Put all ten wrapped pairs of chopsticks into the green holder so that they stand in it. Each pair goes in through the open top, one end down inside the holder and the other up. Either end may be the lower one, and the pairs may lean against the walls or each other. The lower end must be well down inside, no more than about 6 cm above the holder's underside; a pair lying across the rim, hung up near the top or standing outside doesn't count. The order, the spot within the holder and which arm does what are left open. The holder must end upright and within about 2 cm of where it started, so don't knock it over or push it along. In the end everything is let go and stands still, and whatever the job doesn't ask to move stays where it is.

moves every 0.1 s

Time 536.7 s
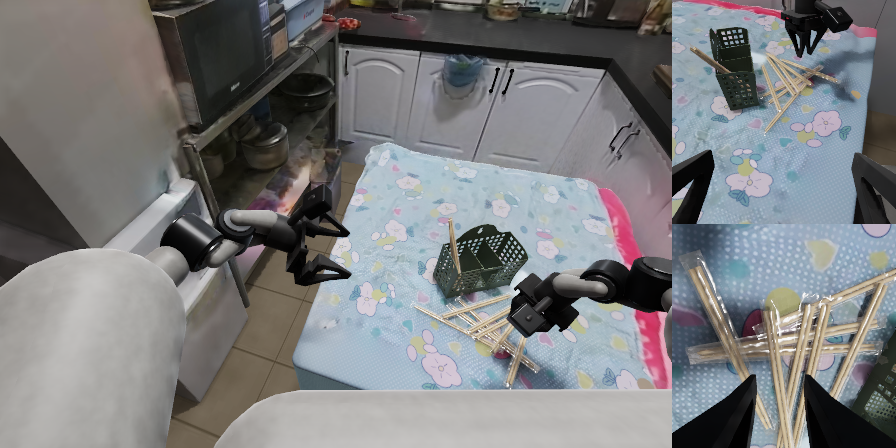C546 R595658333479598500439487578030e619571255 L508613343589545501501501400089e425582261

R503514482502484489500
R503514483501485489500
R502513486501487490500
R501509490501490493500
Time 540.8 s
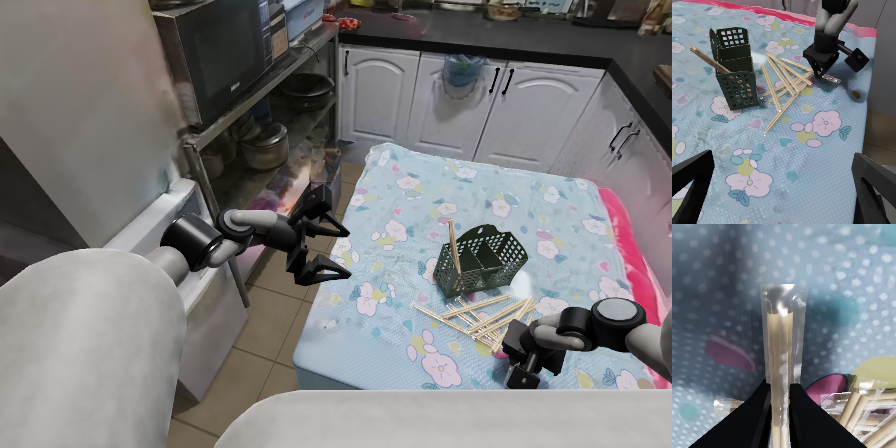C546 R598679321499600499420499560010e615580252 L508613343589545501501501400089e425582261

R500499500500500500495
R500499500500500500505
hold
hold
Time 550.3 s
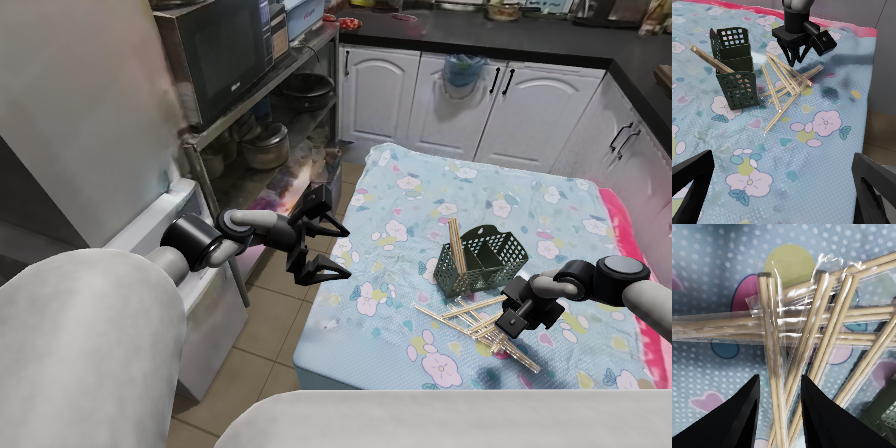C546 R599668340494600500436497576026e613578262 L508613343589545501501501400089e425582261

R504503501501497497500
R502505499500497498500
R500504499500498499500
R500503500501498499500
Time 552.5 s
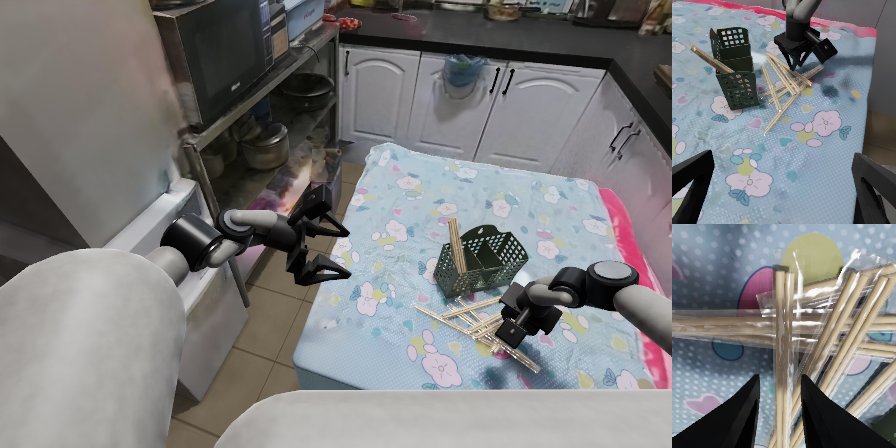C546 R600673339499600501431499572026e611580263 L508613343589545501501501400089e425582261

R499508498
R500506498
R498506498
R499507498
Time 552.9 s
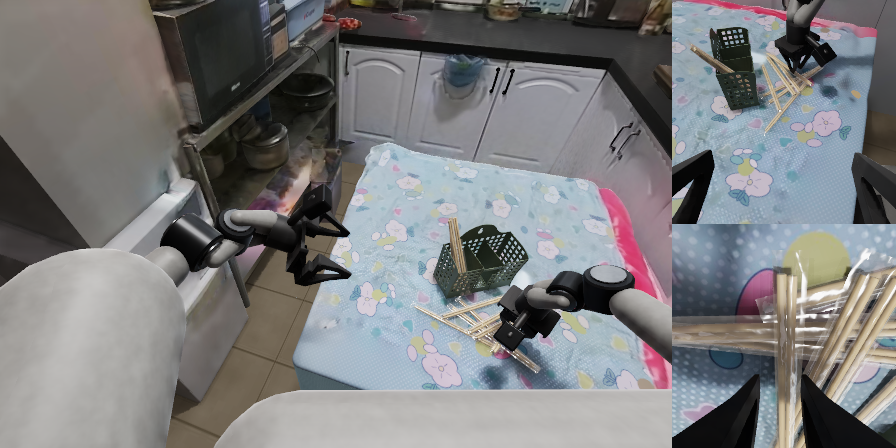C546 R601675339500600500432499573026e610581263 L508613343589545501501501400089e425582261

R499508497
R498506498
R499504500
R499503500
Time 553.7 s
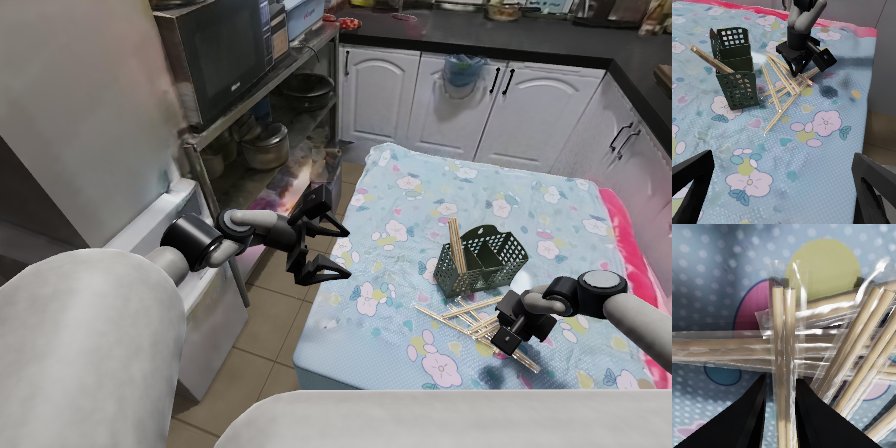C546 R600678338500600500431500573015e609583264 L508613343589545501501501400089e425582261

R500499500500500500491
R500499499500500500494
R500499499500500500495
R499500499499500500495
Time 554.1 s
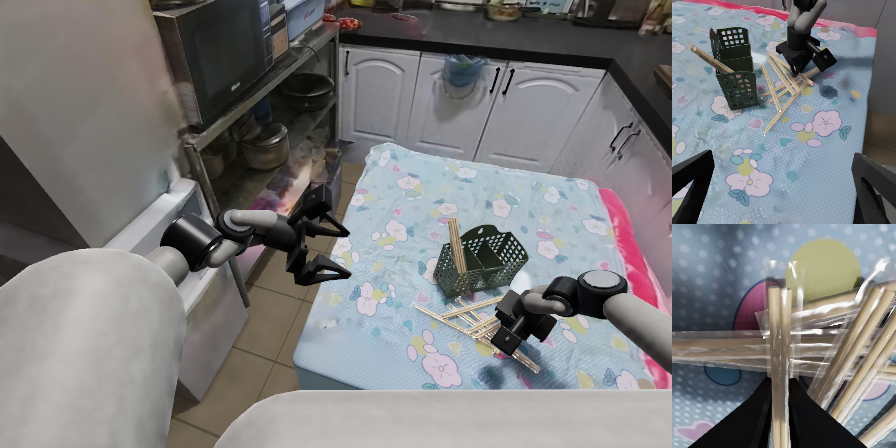C546 R600678338500600500431500573010e609583264 L508613343589545501501501400089e425582261

R499499500500500500495
R499499500500500500505
hold
hold
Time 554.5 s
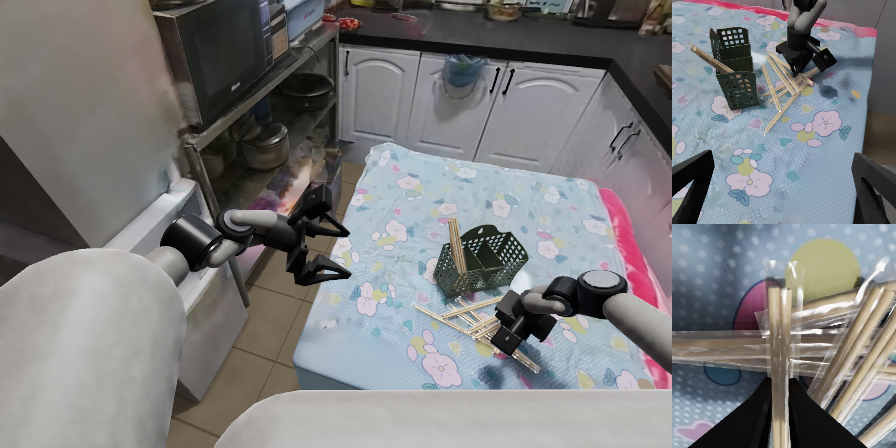C546 R600678338500600500431500573010e609583264 L508613343589545501501501400089e425582261

hold
hold
R500491500
R500482500
R495473504500503503500
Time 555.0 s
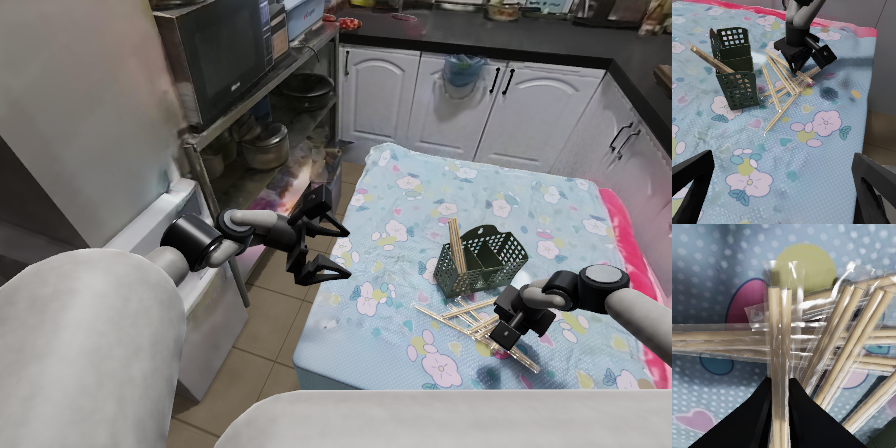C546 R598674339498600501432498573010e610581263 L508613343589545501501501400089e425582261

R494471505500507506500
R489471510500511509500
R486472513500513511500
R484472515501513512500
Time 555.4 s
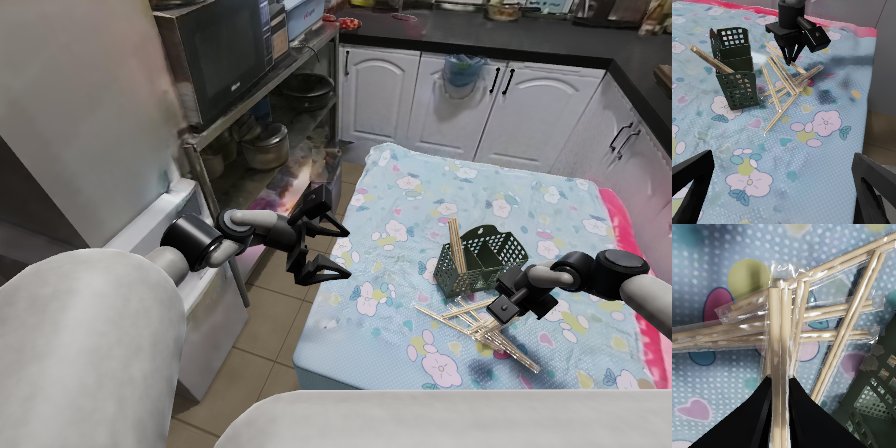C546 R593662344484599502445490583010e613578262 L508613343589545501501501400089e425582261

R484472516501513512500
R486472516500513512500
R485472516500513513500
R486471517501514513500
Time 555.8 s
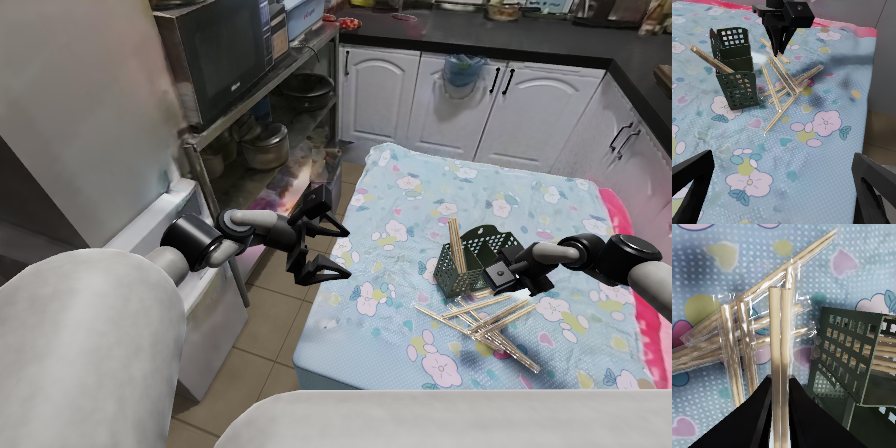C546 R586651351468594508465481592010e614577262 L508613343589545501501501400089e425582261

R486472518501514513500
R486473517501514513500
R486472518501514514500
R486472519501514514500
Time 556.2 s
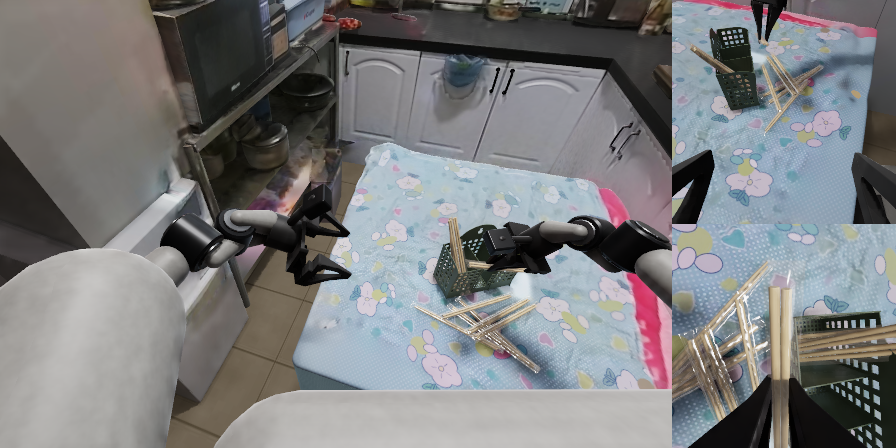C546 R582640359454587516489476596010e614578262 L508613343589545501501501400089e425582261

R487473519501514514500
R488473519501514515500
R489473519502515515500
R490474519502515515500
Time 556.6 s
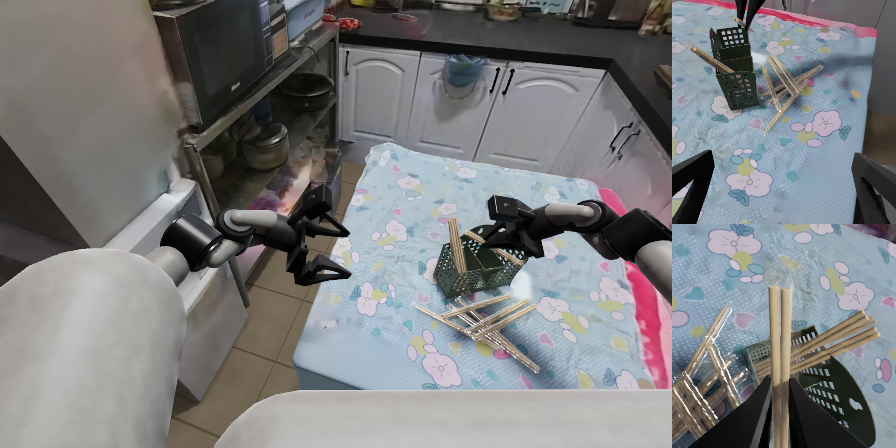C546 R578630366442577528514476596010e612581262 L508613343589545501501501400089e425582261

R490475518501514515500
R493476518501514514500
R494476518502515514500
R495477517502515515500
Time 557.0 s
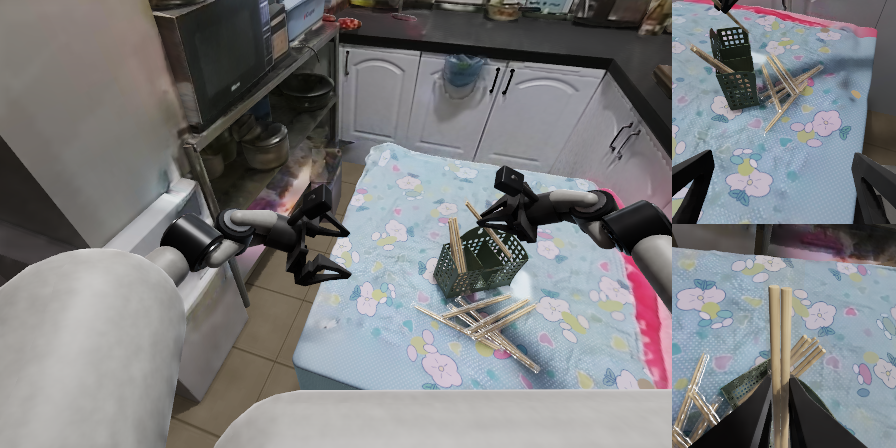C546 R575620373436565541538480590010e609585262 L508613343589545501501501400089e425582261

R495480516502515515500
R496483515502515515500
R496483515502515515500
R497487513501515515500
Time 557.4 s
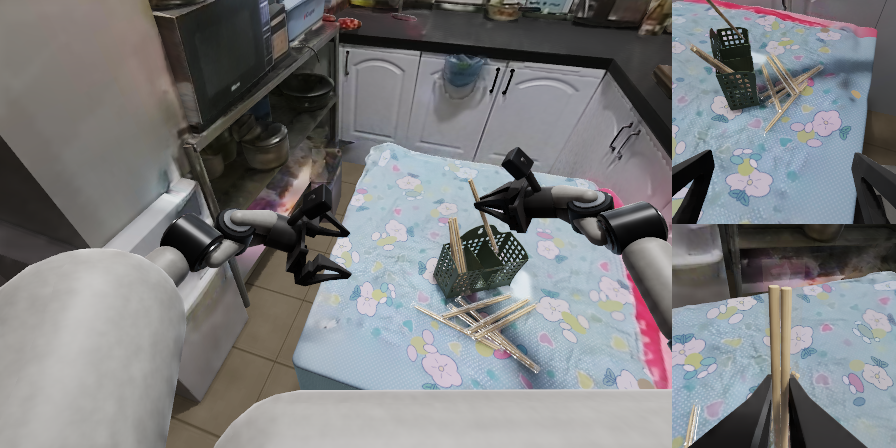C546 R574614380435551556560489580010e603591262 L508613343589545501501501400089e425582261

R498489513501515515500
R500495511501515515500
R501499510501515515500
R504511506501514514500
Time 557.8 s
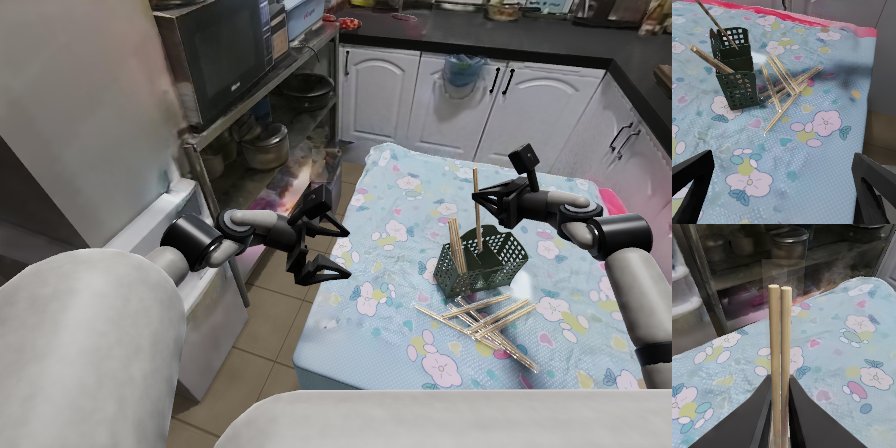C546 R574613384439538569575501566010e596597261 L508613343589545501501501400089e425582261

R508520503501513513500
R509531499500508508500
R507536495500504503500
R505533494
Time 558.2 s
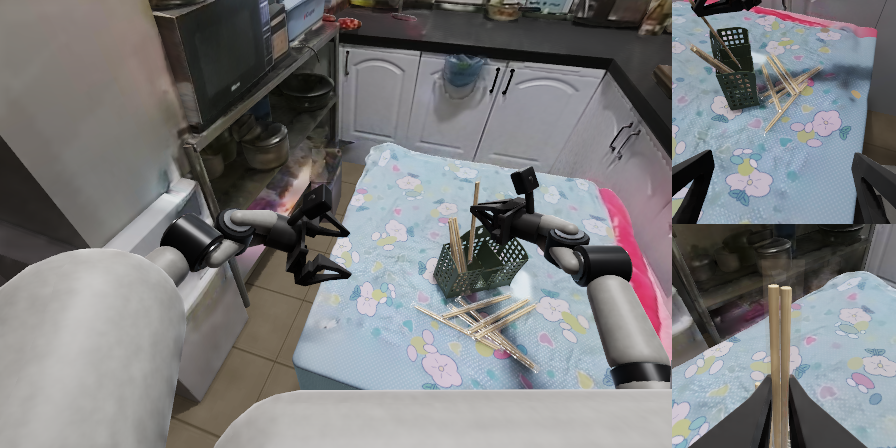C546 R576624384442531575581508559010e590601259 L508613343589545501501501400089e425582261

R503530493
R504525494
R503520495
R502516495
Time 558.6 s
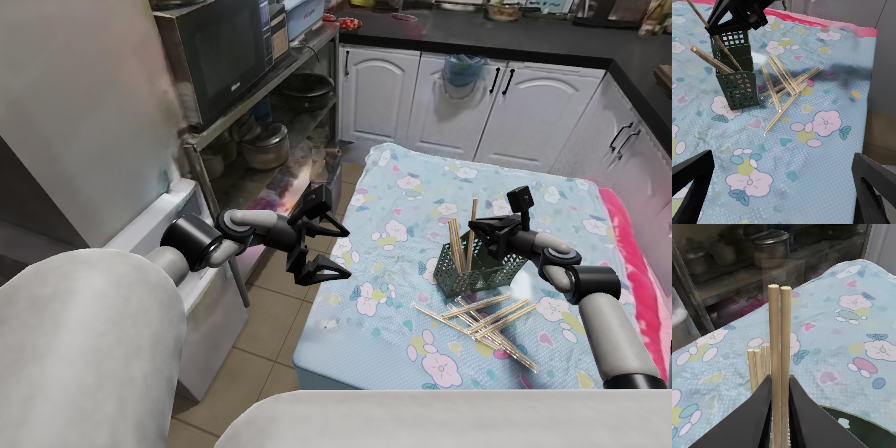C546 R577632382443531576581508558010e588602257 L508613343589545501501501400089e425582261

R501514495
R501512496
R501510496
R501509497
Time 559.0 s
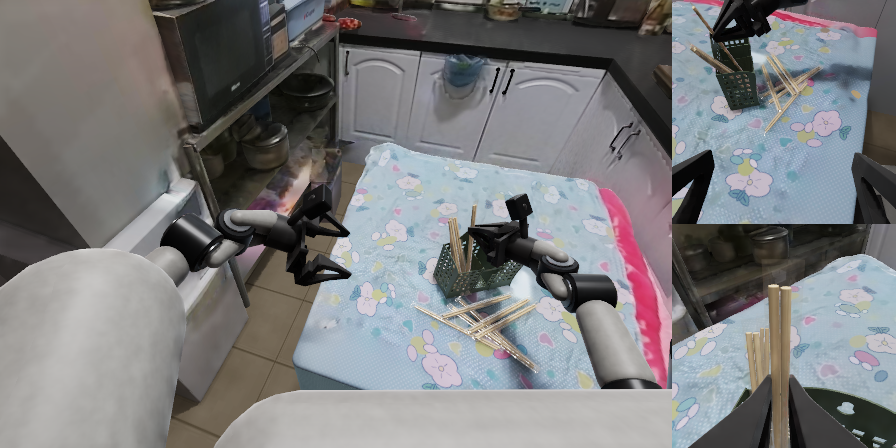C546 R578636381443531576581508558010e588603257 L508613343589545501501501400089e425582261

R501510496
R501511496
R501508497
R500506498499500500514
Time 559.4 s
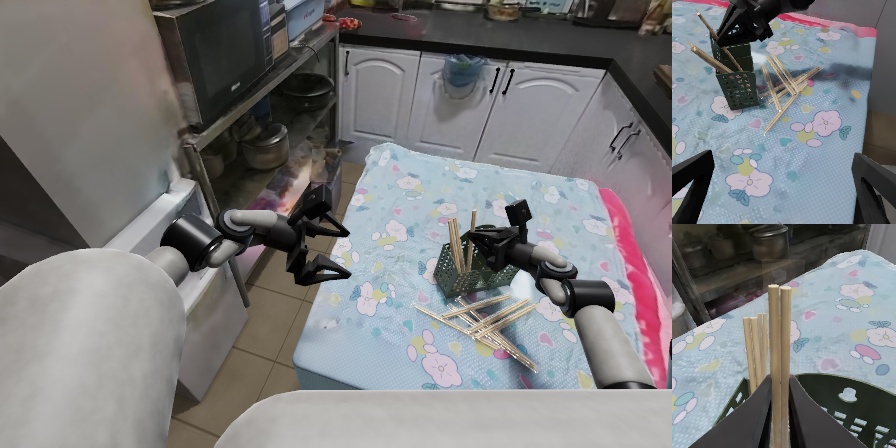C546 R578638380443532576581508557010e588603257 L508613343589545501501501400089e425582261

R499503498500499500513
R500502498500500500508
R501502499
R501502499
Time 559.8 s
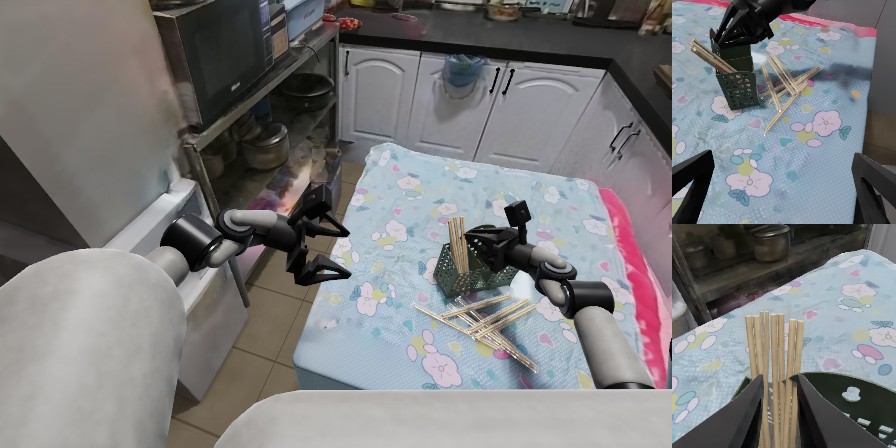C546 R578639380443531576581508558021e587603257 L508613343589545501501501400089e425582261

hold
hold
hold
hold
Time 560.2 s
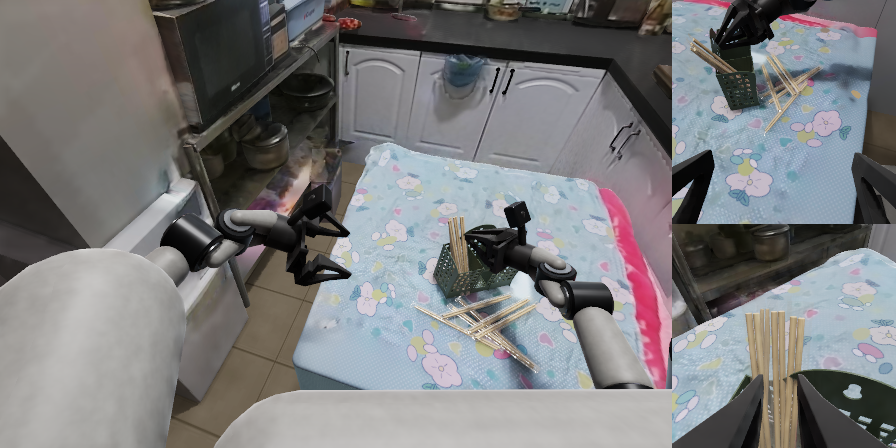C546 R578639380443532576581508558021e587603256 L508613343589545501501501400089e425582261

hold
hold
R506498492499498498527
R512497483499496496527
R514497481499491491515
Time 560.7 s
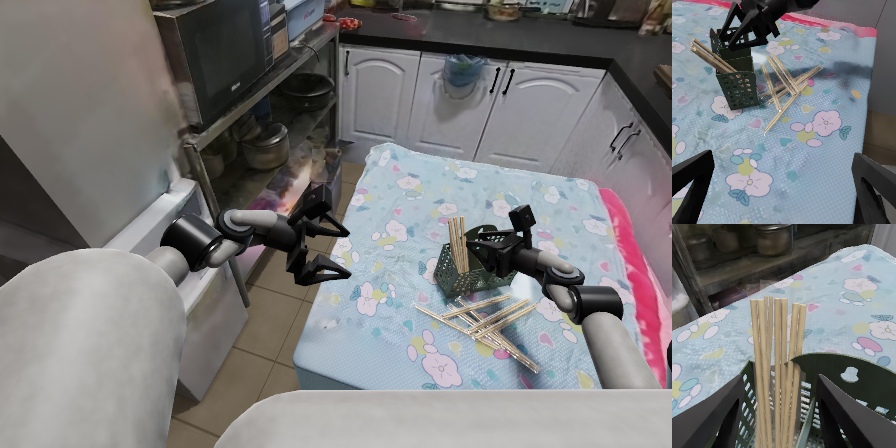C546 R580640377442533574580507559046e589603254 L508613343589545501501501400089e425582261

R512498483498487487500
R509498486498486485500
R508499487498486485500
R508501488498485485500
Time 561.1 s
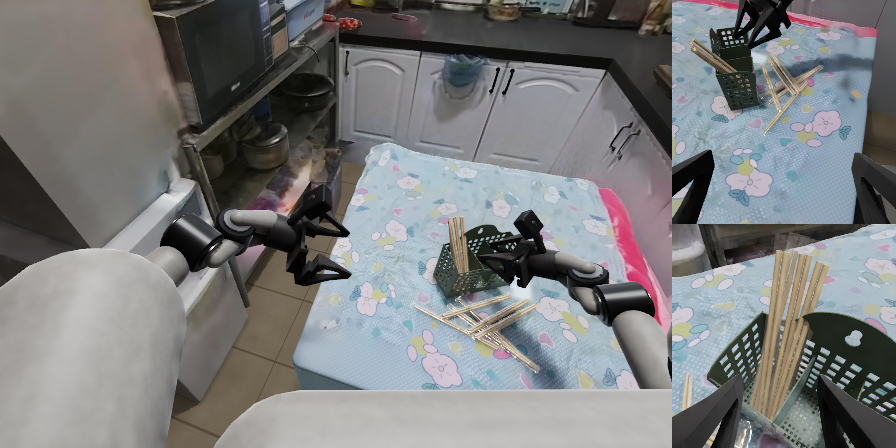C546 R585642369437549560567495574047e598598252 L508613343589545501501501400089e425582261

R506504488497485485500
R507504490498485485500
R508507490498485485500
R507508490497486485500
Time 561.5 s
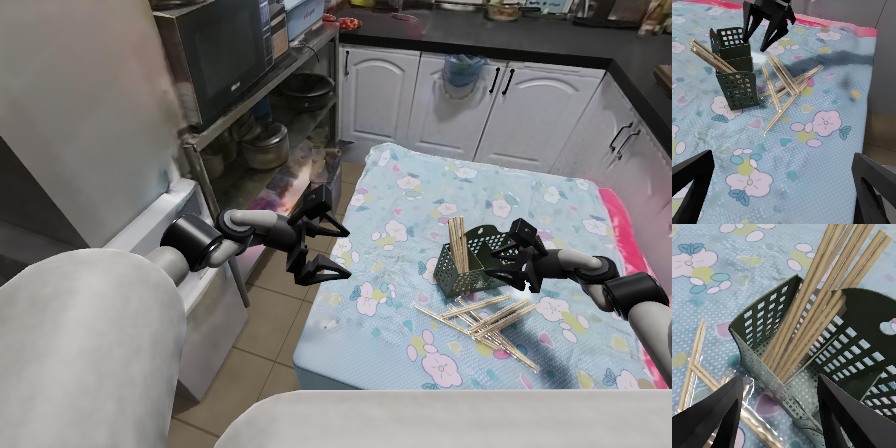C546 R587646364437564545548485587047e604592254 L508613343589545501501501400089e425582261

R507507491497486485500
R507507491498486485500
R507508491498486485500
R507508491497486485500
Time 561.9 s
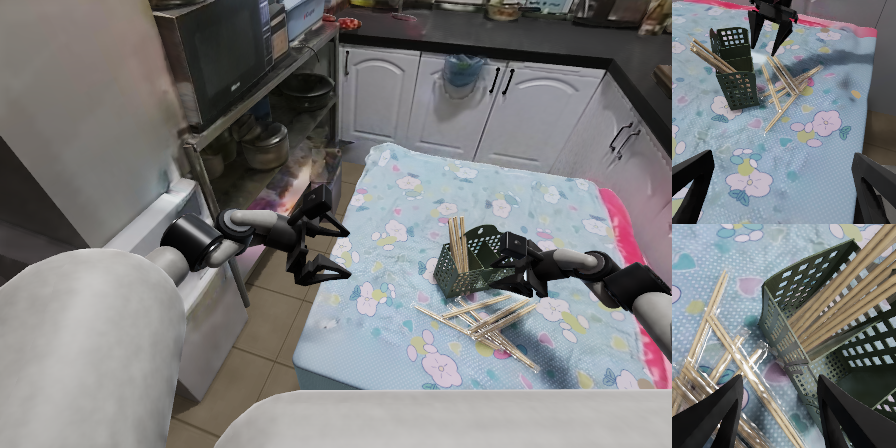C546 R588652359444577531526481595047e608588256 L508613343589545501501501400089e425582261

R507508492497486485500
R508507493498486485500
R508508493498486485500
R508508492497486485500
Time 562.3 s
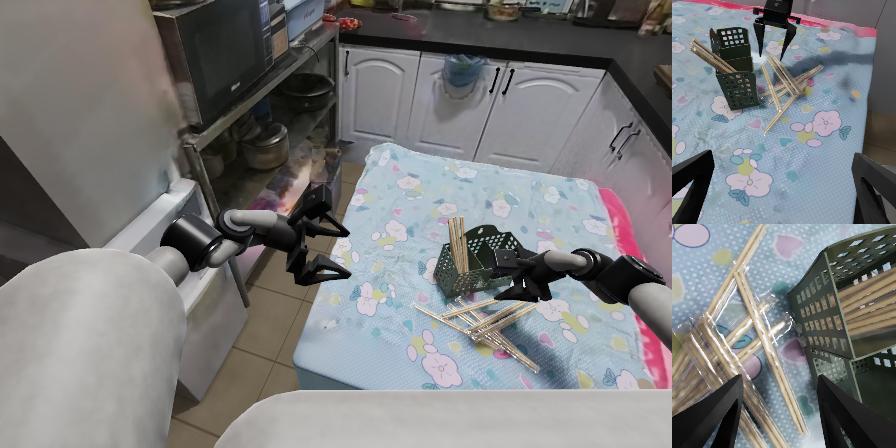C546 R590656355455587520506481598047e610584259 L508613343589545501501501400089e425582261

R508508493497486485500
R508508494498486485500
R508508494498487485500
R507509494497487485500
